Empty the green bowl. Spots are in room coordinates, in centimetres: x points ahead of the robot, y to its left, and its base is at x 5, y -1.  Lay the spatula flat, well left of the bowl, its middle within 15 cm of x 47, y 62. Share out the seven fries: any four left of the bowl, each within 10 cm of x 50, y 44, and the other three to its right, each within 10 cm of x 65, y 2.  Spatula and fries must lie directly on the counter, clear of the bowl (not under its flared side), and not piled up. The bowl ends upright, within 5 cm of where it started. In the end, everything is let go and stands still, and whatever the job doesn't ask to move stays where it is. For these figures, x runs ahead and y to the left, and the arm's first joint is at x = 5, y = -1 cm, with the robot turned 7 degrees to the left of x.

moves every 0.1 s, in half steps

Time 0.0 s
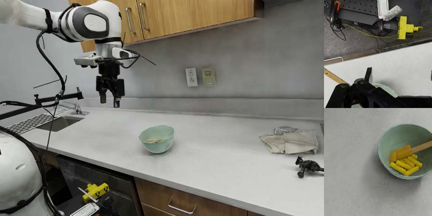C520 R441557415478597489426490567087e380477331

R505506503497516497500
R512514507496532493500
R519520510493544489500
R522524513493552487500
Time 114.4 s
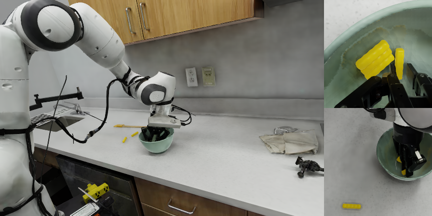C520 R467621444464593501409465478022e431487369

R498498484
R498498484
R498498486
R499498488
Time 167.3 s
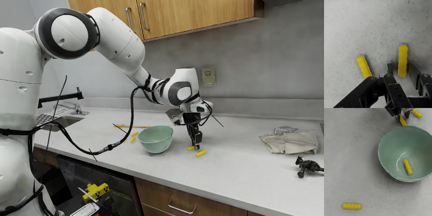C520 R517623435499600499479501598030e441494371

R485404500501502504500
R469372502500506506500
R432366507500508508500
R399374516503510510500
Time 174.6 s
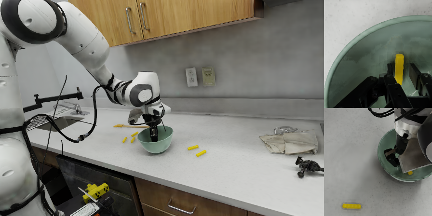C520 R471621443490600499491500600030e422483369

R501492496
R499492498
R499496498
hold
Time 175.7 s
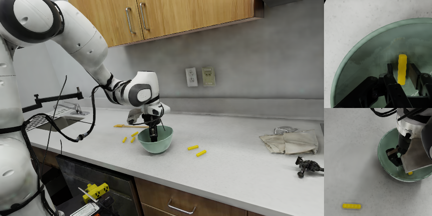C520 R471620442491600499491501600030e421482368

R502518506
R502516508
R504514509
R504514509
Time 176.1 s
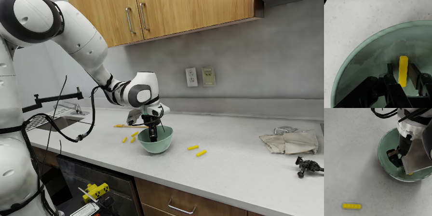C520 R471621442491600499491501600030e421482368

R504514509500500500470
R504512507500500500469
R504510507500500500473
R504504507500500500482
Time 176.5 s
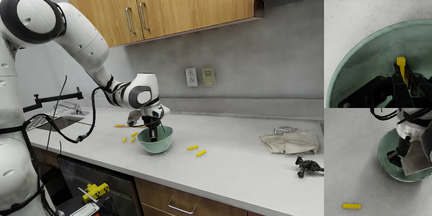C520 R471622442491600499491500600011e421483369

R503504505501500502489
R503504503501500502489
R503504503501500502489
hold
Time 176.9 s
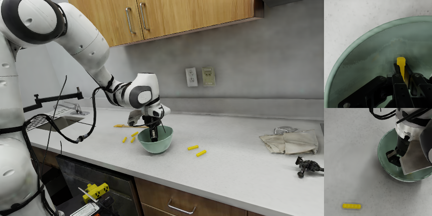C520 R471622443491600499491500600011e422483369

hold
R498504499
R498504499
R499480498
R501456498499500498490
R508420498503500495490
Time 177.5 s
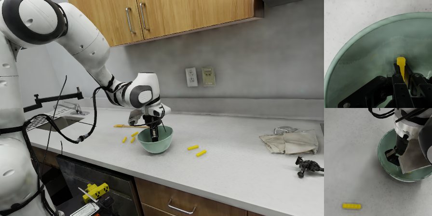C520 R472621444492600500491500600011e421483369

R512384497506500490490
R515358494507500486490
R513346488508500483490
R502380483505500488490
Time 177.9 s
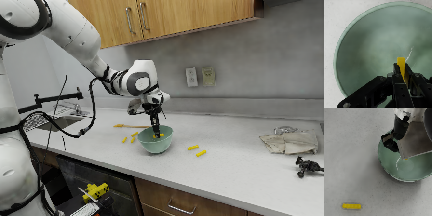C520 R477606446499600503491497600011e415479364

R493420479502500493490
R484458479
R482480480
R482488480
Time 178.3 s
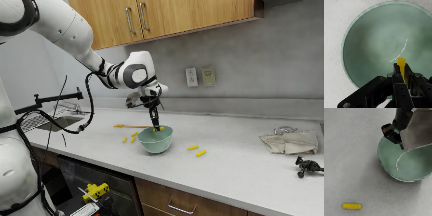C520 R478601446501600504491496599011e411478361

R482486480
R485484483
R486484487
R492486492
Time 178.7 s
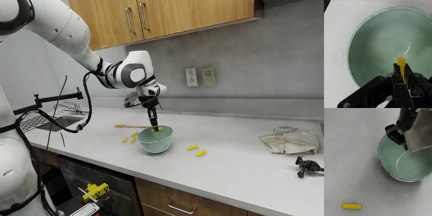C520 R476599444501600503491497600011e409477360

R495492495
hold
R499504502
R501506504
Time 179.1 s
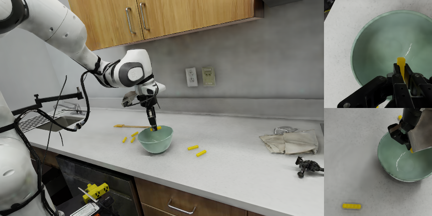C520 R475598443501600504491496600011e408476359

R503506505
R503504505
R503504505
R503504505
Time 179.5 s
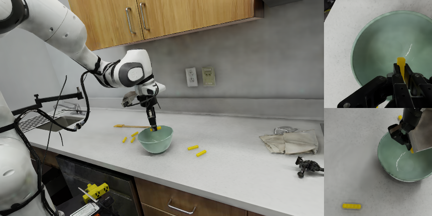C520 R475598443501600504491496600011e408476359

R503504505
R503504505
R503502505
R505502505
R505500505
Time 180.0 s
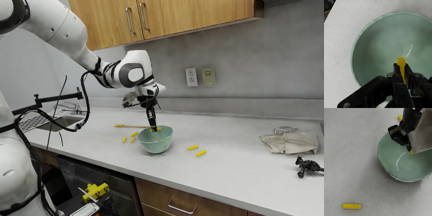C520 R475599443500600503491497600011e408477359

R506498507
R505498505
R503498505
hold
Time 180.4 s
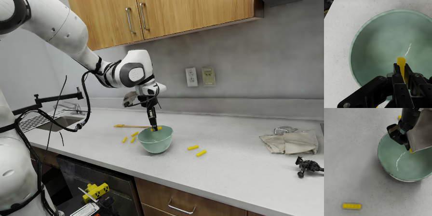C520 R475599443500600504491496600011e409477359

hold
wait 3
R524500481500494500490
R549500465498486501490
R560500460498484501490
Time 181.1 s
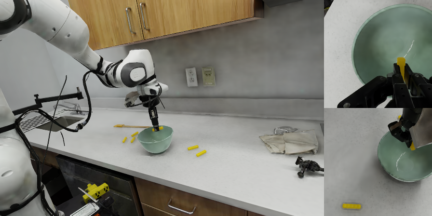C520 R479599441500600504487496599011e409477359

R572500450498482501490
R575502447496480501490
R579502444494478502490
R561502457494482502490
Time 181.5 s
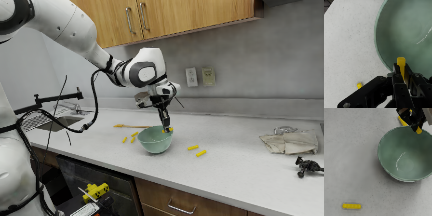C520 R490599434501600504478496598011e413477359

R561510455494480502490
R560520453492478502490
R569528447492476502490
R556524454492480502490
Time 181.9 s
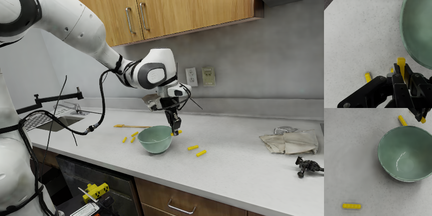C520 R499601428499600504469496595011e417479360

R550544462492482500490
R541560469492480500490
R537572474491480498490
R532566479493482498490
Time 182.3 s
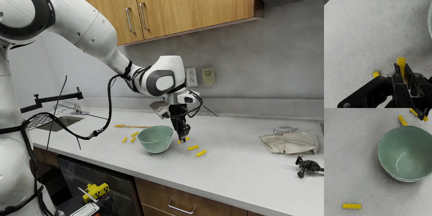C520 R504609424498600502461497592011e424481362

R527562485493488498490
R520552489495492497490
R514542492495494495490
R513534493495496495490
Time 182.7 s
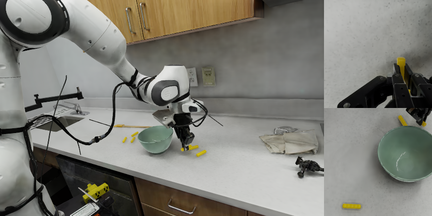C520 R505618423497600502458498591011e429484364

R510528491495496495490
R510520491495498497490
R508516492495498497490
R508516492495498495490
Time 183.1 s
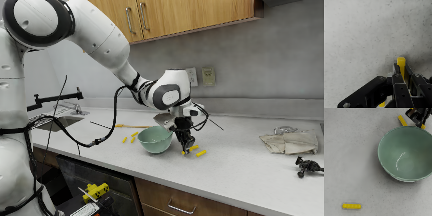C520 R506621423497600501458498591011e431486365

R508516492497498495490
R508518492497498495490
R508514490495498497490
R506510490495498497519
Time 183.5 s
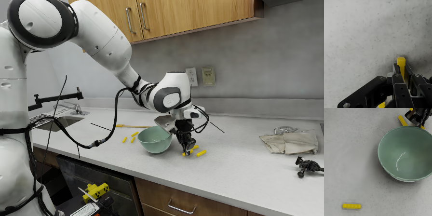C520 R506623423497600502458497591011e432486366

R506504490495498495519
R506500492495498495519
R506500492495498495510
R506500492495498495500
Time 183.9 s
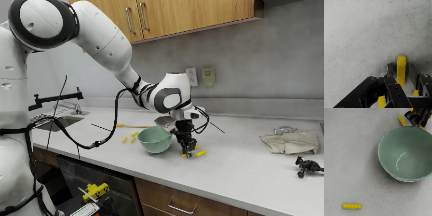C520 R506624423498600501457498590030e433487366

R504500493
hold
hold
hold
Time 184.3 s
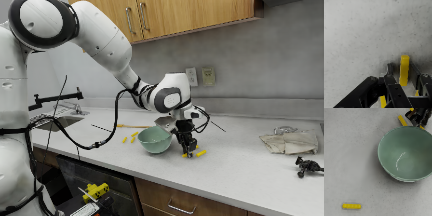C520 R507624422499600499456500590030e432487366

hold
hold
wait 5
R498474499
R498450499
